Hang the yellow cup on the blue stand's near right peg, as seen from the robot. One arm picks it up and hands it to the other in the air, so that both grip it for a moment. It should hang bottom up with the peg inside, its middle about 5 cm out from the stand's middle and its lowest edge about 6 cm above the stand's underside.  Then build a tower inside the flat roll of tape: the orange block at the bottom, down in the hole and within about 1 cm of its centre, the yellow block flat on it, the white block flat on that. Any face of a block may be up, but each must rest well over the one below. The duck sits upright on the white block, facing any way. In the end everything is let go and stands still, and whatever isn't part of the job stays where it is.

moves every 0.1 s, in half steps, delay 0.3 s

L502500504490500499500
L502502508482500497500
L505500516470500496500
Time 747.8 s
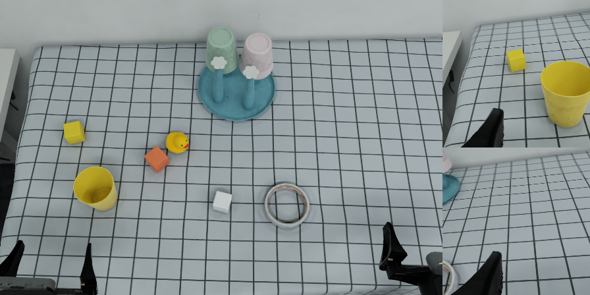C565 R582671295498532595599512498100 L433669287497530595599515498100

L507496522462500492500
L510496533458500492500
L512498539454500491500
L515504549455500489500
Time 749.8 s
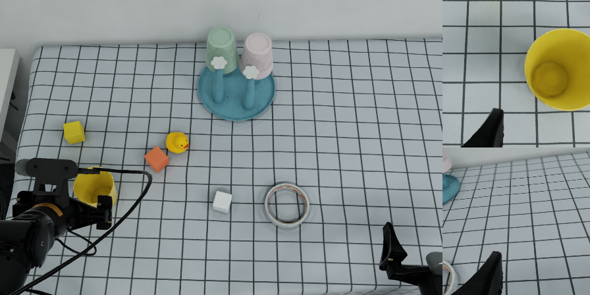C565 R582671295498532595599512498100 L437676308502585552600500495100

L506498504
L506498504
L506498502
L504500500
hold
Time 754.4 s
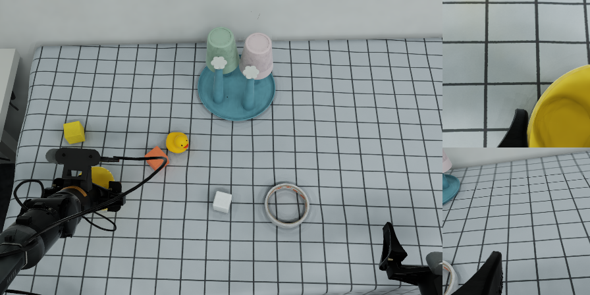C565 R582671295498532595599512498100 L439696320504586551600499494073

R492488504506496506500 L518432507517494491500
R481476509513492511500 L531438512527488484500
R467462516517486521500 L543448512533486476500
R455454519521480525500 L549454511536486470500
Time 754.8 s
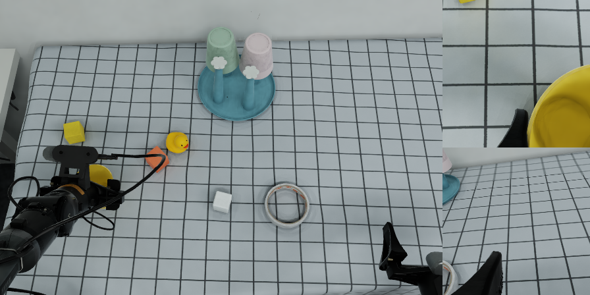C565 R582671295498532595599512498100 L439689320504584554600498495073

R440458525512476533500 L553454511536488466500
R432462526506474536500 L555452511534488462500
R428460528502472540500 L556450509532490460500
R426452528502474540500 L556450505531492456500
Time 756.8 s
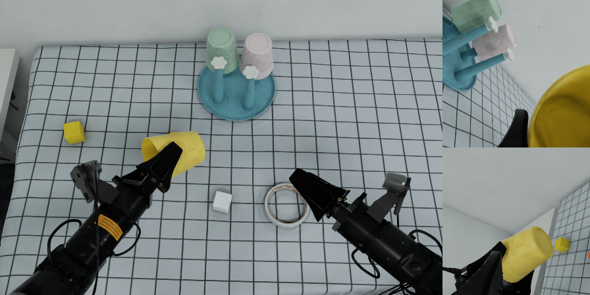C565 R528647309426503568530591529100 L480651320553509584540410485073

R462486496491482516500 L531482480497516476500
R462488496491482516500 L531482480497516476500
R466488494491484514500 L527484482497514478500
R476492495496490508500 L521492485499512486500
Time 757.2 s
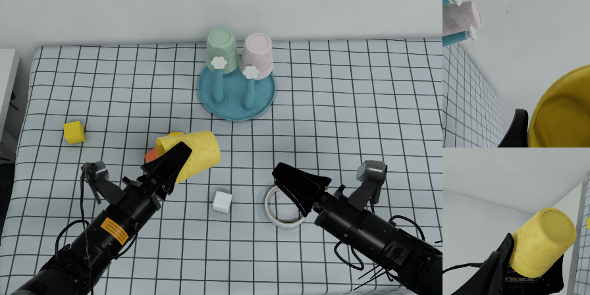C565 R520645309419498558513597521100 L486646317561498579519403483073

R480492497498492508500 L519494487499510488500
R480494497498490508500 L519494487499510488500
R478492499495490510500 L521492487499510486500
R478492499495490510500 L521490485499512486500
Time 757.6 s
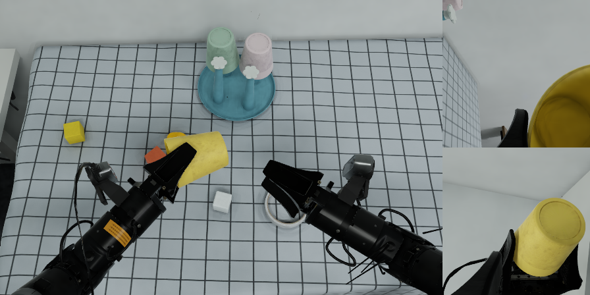C565 R516644308416496553506598518100 L488644316564493577510402483073

R478492497496490508500 L519490487499512488500
R484494497498492506500 L515494489498508492500
R488494497500494502500 L513498491500506494500
R492496498 L510498495
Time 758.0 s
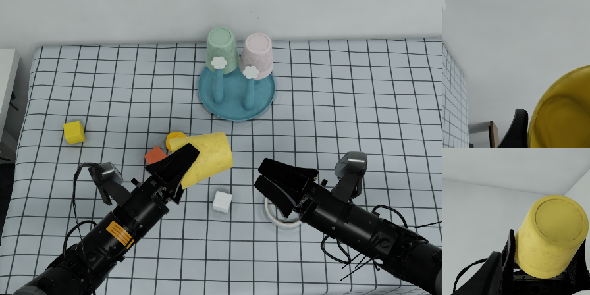C565 R513644308414493551501599514100 L490642315566490574503401484073

R492496498 L506498496
R494498498 L506498496
R494498498 L506498496
R496498500 L504500496
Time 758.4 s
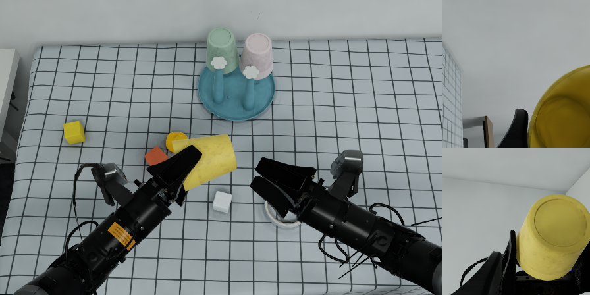C565 R513643308413493549499599513100 L491642314567489573501401484073

hold
hold
hold
hold
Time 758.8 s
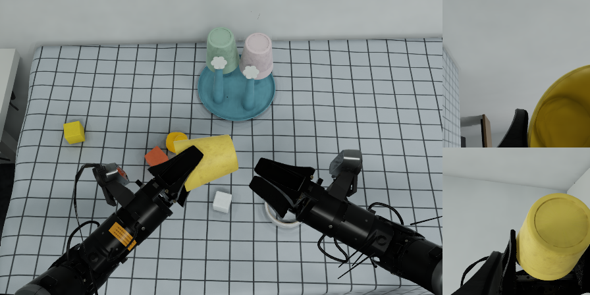C565 R512643307413493548499599514100 L492641314568488572500401483073

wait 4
R481498509
R463494520
R452492527
R456494530500502498500
R464496526
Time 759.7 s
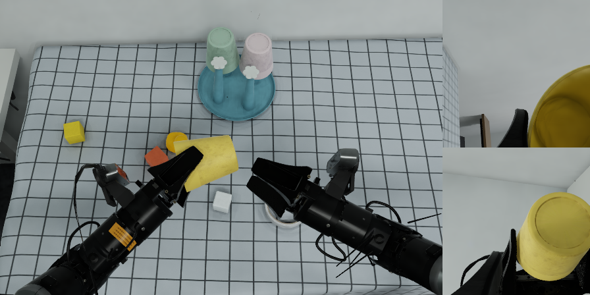C565 R509643308412492547499599514100 L492642314568488572500401484073

R471498520
R481502515
R485502513
R487502511
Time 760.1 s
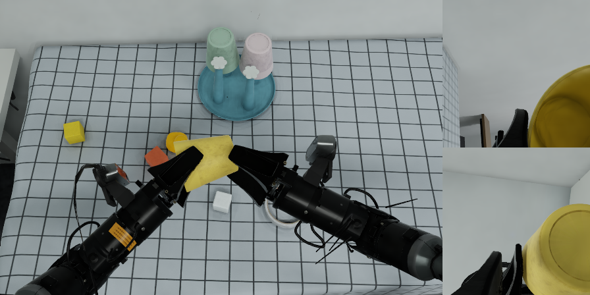C565 R503641312412492546499599514100 L492642314568488572500401484073

R487500511500502498500
R487502511
R485502511
R487502511
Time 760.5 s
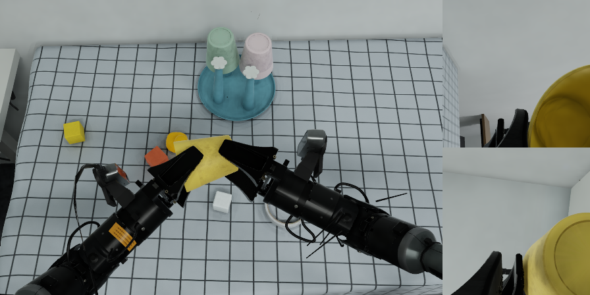C565 R500641313412492547499599514100 L492642314568488572500401484073

R493502510
R498502506
R500502504
hold
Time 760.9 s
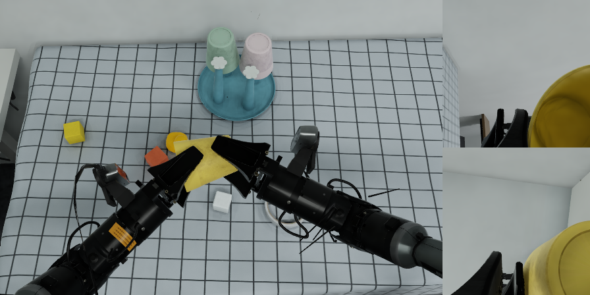C565 R497641315412492546499599514100 L492642314568488572500401484073

R502502502
R502504502
hold
hold
hold
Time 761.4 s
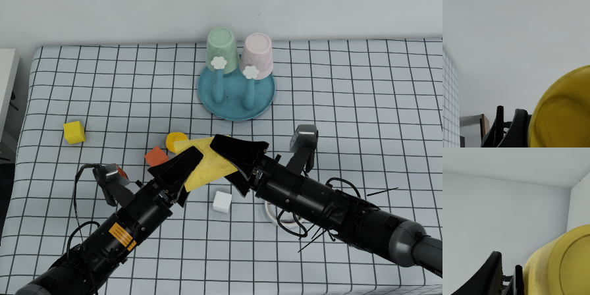C565 R497641315412493547499599514100 L492642314568488572500401484073

R500500500500498500495
R500500500500498500495
R500500500500498500490
R500500498500498500490
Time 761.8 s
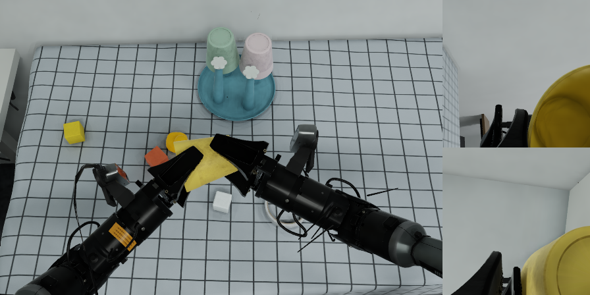C565 R497641316412493547500599514098 L492642314568488572500401484073

R500498500500500500490
R500498500500500502490
R500498502500500502490
R500498500500500502490
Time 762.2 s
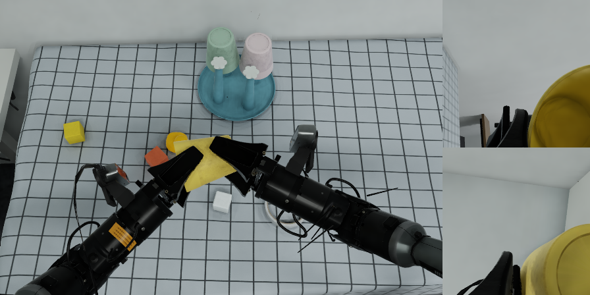C565 R497641315412493547500599514084 L492642314568488572500401484073

R500498500500500502490
R500498500500500500490
R500498500500500500490
R500500500500500500490
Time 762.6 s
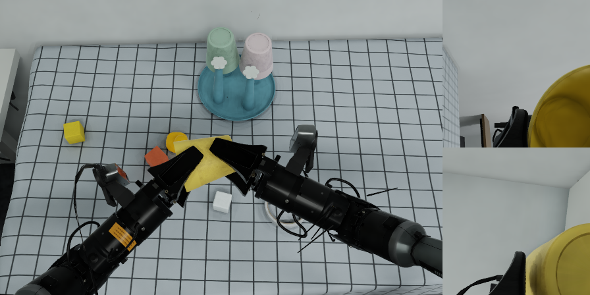C565 R497641315412493547500599514071 L492642314568488572500401484073

R500500502500500500490
R500500500500500500495
R500500500500500500495
R500500502500500500495
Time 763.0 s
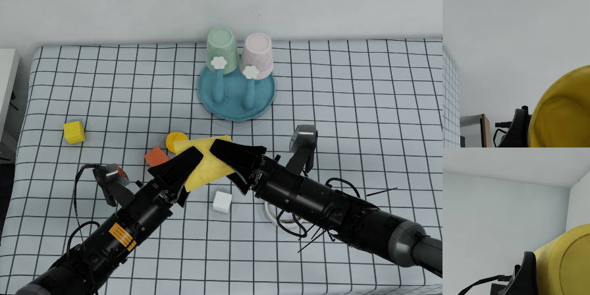C565 R497641315412493547500599514061 L492642314568488572500401484073

R500500500500500500505
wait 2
L500500500500500500527
L500500500500500500527
L500500500500500500517
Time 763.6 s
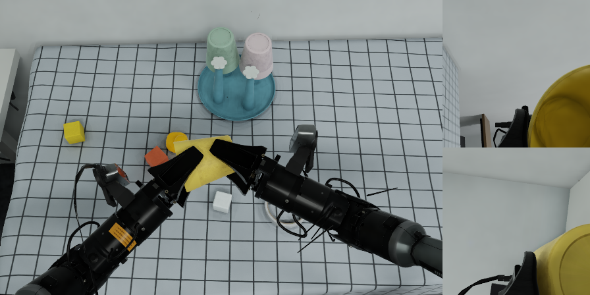C565 R497641315412493547500599514061 L492642314568488572500401484073

hold
hold
hold
hold
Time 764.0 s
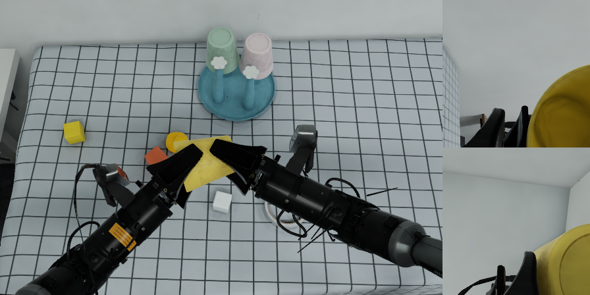C565 R497641315412493547500599514061 L492642314568488572500401484099

L481504481
L460508460
L444516461503494512500
L442522471509488525500
R501502514504504494500 L452528499510482537500
R503504526511510487500 L463534522511478545500
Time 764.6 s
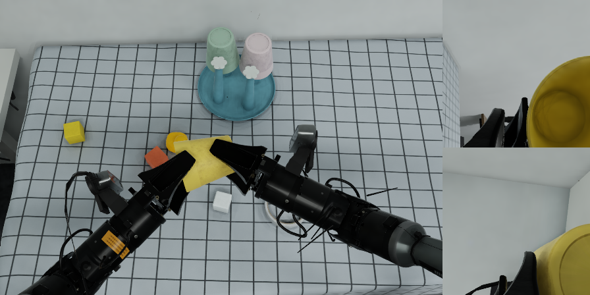C565 R497641315412493547500599514061 L488643310567488573500401484099

R506508542517516477500 L470536534511478551500
R507514552520520469500 L470532540511478551500
R508516565522522463500 L472528542509480551500
R510516567522522461500 L472528540509482551500
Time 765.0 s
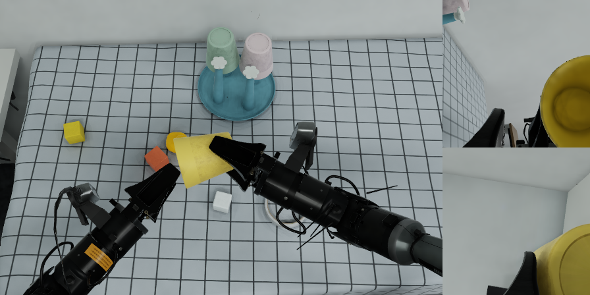C565 R497641318413495549505598518061 L481648310562498578522405479099

R512518569520522459500 L474534539505484550500
R514518569518522457500 L474536539503486552500
R516518567518520457500 L474536537501488552500
R518520567517518455500 L472538536499490554500
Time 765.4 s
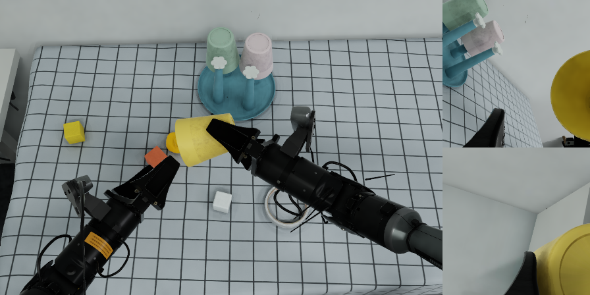C565 R498643327418504557523593528061 L477651315554507584546414478099

R518520565515516455500 L474540533497494554500
R520520565513514453500 L474540533495496554500
R520520563511512453500 L472540530491498554500
R522520563509510450500 L470540530491498554500
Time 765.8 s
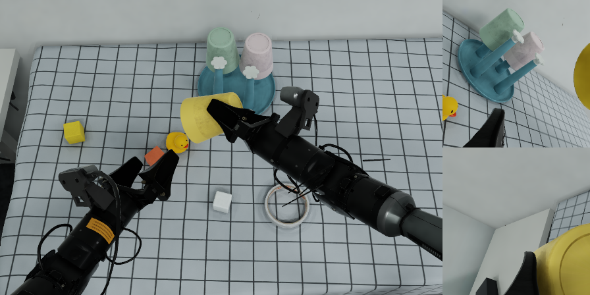C565 R500645338426516566547582533061 L472657320545520587569430481099

R523520561507508450500 L470542526487500553500
R523520561507506450500 L470542526487502551500
R523522559505504448500 L473542524483506549500
R525522558503500448500 L473542522483508549500
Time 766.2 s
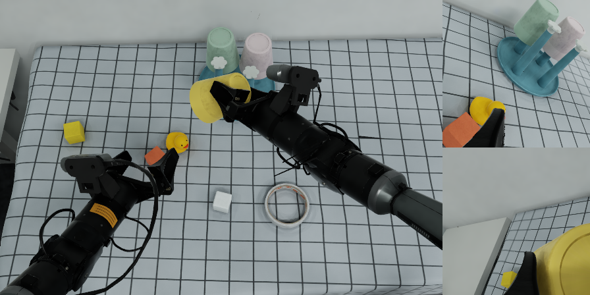C565 R503648349436529571568565534061 L469663325537536586586452482099

R525522556501498448500 L475542521481512547500
R525522554499494448500 L475542519479516547500
R523522551495490450500 L477542517476518543500
R523522549493488450500 L479542515476522543500
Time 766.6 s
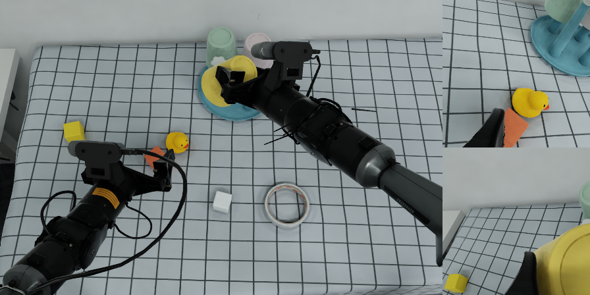C565 R507651360449544574585540535061 L465670329528553580596478481099

R523522545491484451500 L481542513474528541500
R524522541489482455500 L481542513474530537500
R522520535488482461500 L487540511472534530500
R518518529490482465500 L491540510473534524500
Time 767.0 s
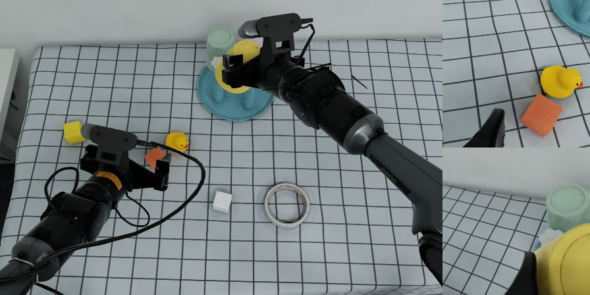C565 R510653368458557570590519539061 L462676331523567571596496473099

R511512515493486478500 L494538508473538520500
R506506502495492490500 L496534506475538517500
R502502496 L496524502481528511500
R500500496 L498518502484526505500
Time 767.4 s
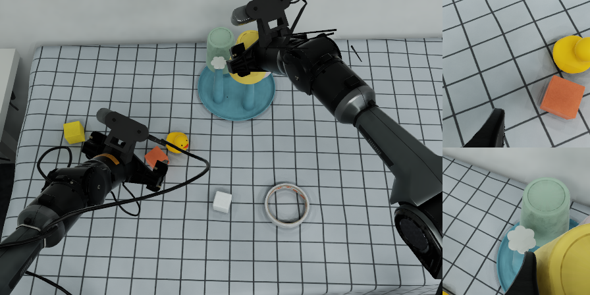C565 R513657376465569563588501548061 L461683333523581554588507453099

L498516502484524503500
L500516504486528503500
L500512502488522501500
L500512500488522499500
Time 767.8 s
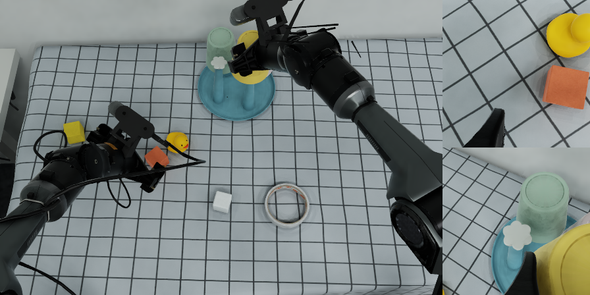C565 R513657376465570562587501549061 L461687334526587542579506439099

L502514502488524499500
L500510500490520499500
L500506498492512498500
L498500498494506498500
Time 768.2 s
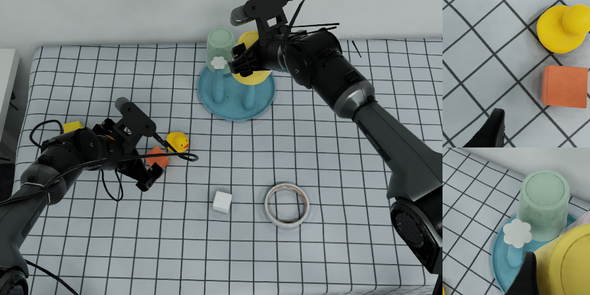C565 R513657375465571561587501549061 L461689335530589533570503429099

hold
hold
hold
hold
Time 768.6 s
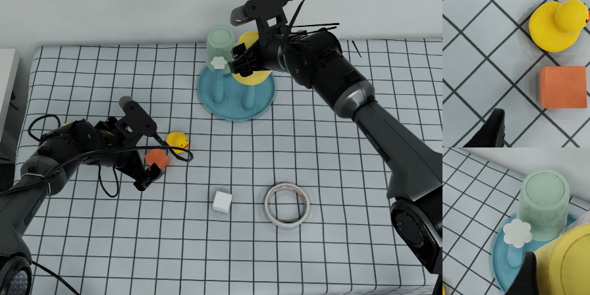C565 R513657375465571561587501549061 L461690335532590530566501425099

hold
hold
hold
hold
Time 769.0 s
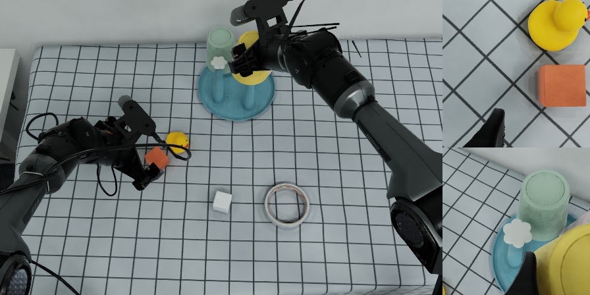C565 R513657375465571561587501549061 L461690335533590529566500425099

R500520502
R500542504
R500568504
R500580504
R498572504
R498562502
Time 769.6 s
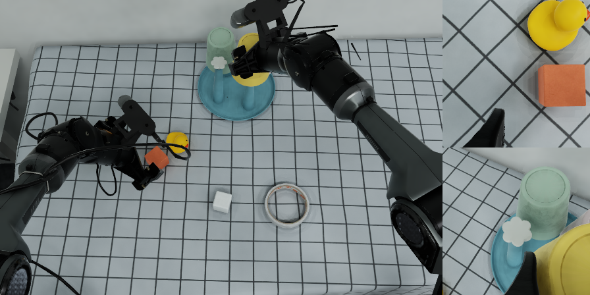C565 R514660375465570562587501549061 L461690335533590528566500425099

R498550502
R498544502
R498538502
R500532502
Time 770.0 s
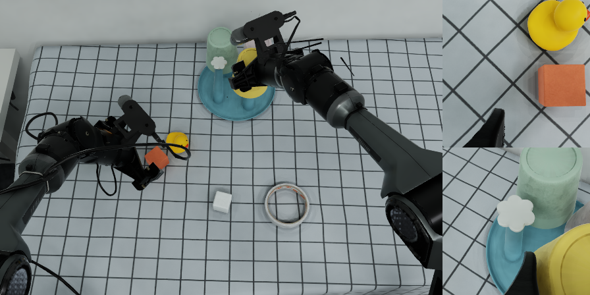C565 R514671375465571561587501549061 L461690335533590528566500425099

R500528502
R500528500
R500528500
R500530500
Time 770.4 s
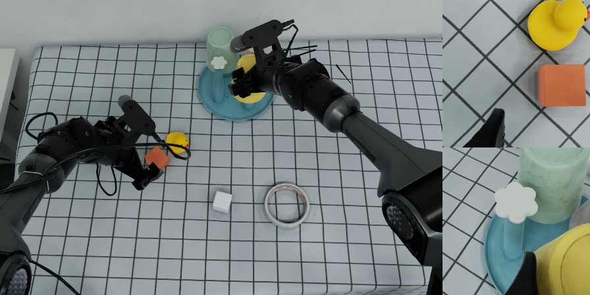C565 R514675375465571561587501549061 L461690335533590528566500425099

R500526500
R500520500
R500514500
R500512500
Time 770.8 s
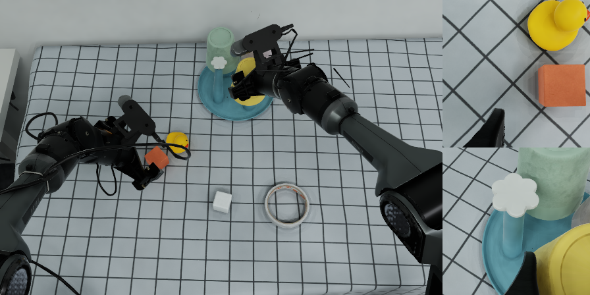C565 R514678375465571561587501549061 L461690335533590528566500425099

R500512500
R500510500
R500506500
hold
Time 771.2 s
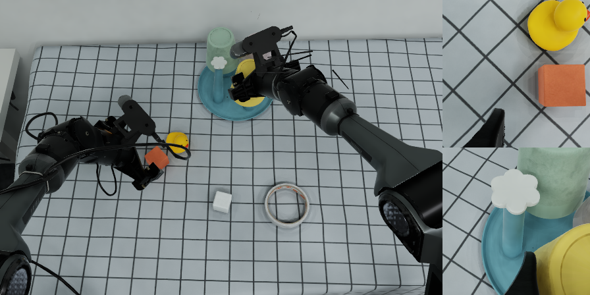C565 R513679376464570561587501549061 L461690335533590528566500425099

hold
hold
R500500500500500500522
R500500500500500500522
R500500498500500500513
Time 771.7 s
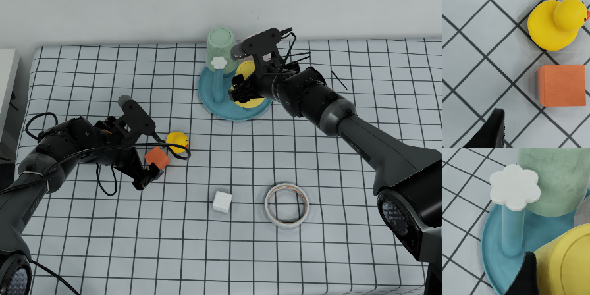C565 R514680376465571561587501549061 L461690335533590528566500425099

hold
hold
hold
R509480482
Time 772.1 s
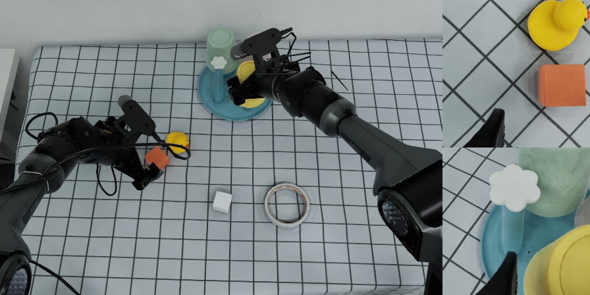C565 R514680376465570561587501549083 L461690335533590528566500425099

R518462465
R535434448500504500500
R548412437500506500500
R565426448498512498500
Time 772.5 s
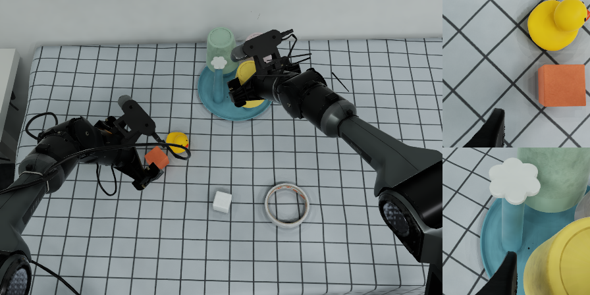C565 R515679373465571561587501549083 L461690335533590528566500425099

R578448464496516498500
R587470477494518498500
R565484486494514498500
R565488490494514498500
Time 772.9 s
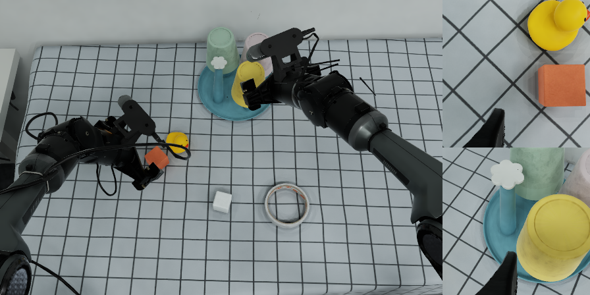C565 R523666365468570563590501544083 L461690335533590528566500425099

R573490490494514498500
R589490491492518498500
R565492492494512498500
R562496494494512498500
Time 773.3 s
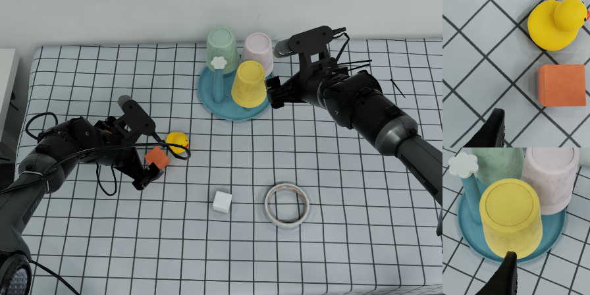C565 R535664364474572564593501536083 L461690335533590528566500425099

R562498494494512498500
R568500496494514500500
R562500496494512500500
R538498494496506500500
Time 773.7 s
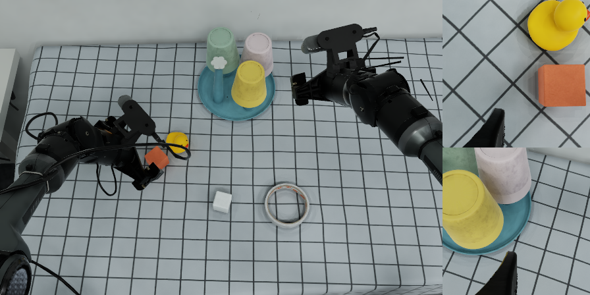C565 R547664364480574565596501528083 L461690335533590528566500425099

R528502496496504500500
R524504497496504500500
R526506499
R524506499496504500500
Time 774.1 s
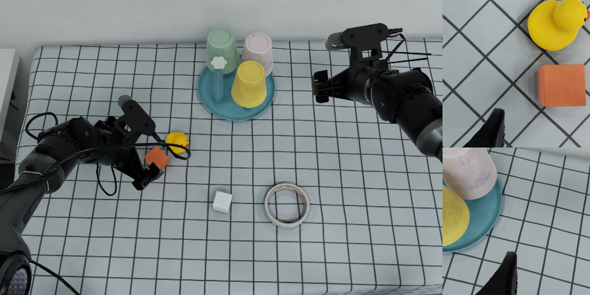C565 R555664364484575564597501523083 L461690335533590528566500425099

R520506497
R518508499496504500500
R516510499
R516510499496504500500
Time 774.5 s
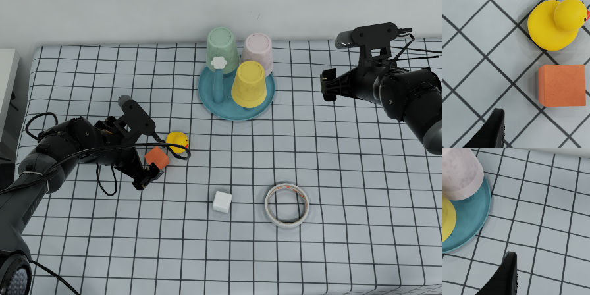C565 R559664365486575565598501520083 L461690335533590528566500425099

R512510499
R508508498
R504508496
R500510496
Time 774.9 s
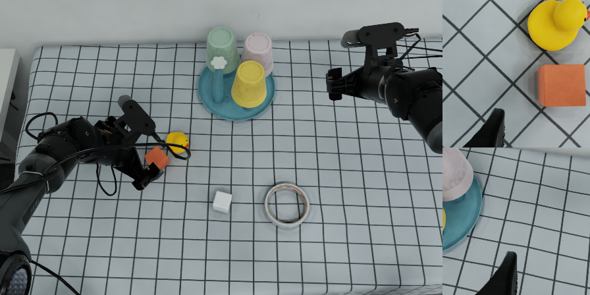C565 R562664365488575565598501518083 L461690335533590528566500425099

R500508496
R500508498
R500506498
R500506498
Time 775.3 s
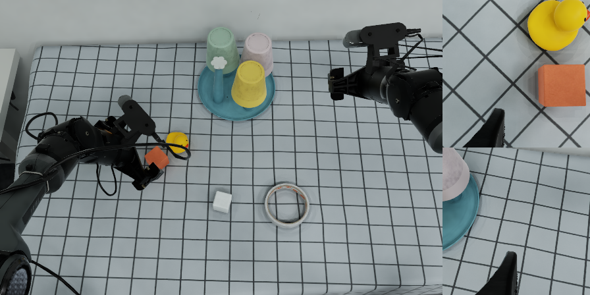C565 R562665365488575565598501518083 L461690335533590528566500425099

hold
hold
hold
hold
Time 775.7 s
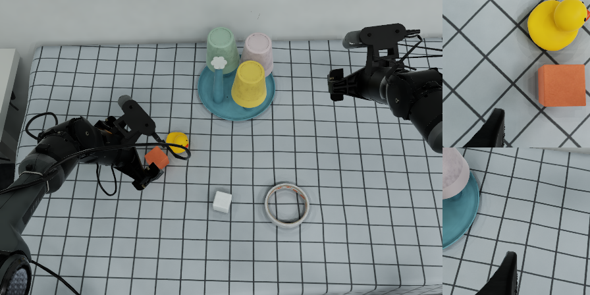C565 R562665365488576564598501518083 L461690335533590528566500425099

hold
L508520506500498500495
L513538513500498500495
L517550517502496500490
L519548517502498500490
L517540513502498500490
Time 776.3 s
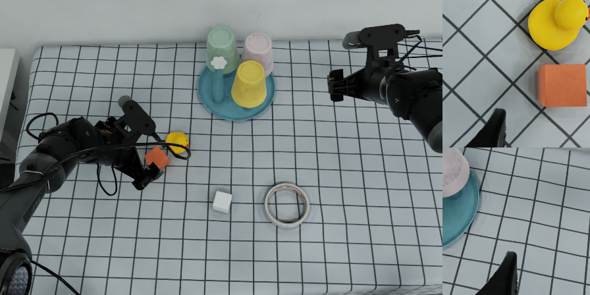C565 R562666365488576564598501518083 L461691335533590528567499425096

L516534509502500500490
L512522507502500500490
L510520505502500502490
L510518505502500502490
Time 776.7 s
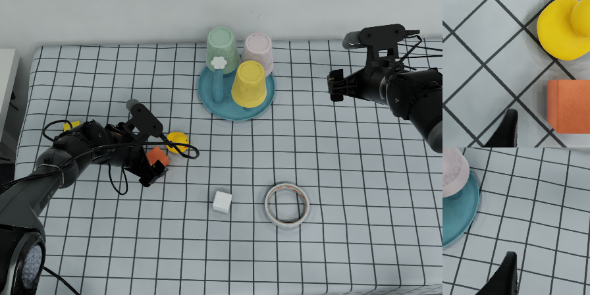C565 R562666365488576564598501518083 L463699338533590529568499427082

L510518505502500500490
L510518505500500500491
L510516505500500500494
L510514505
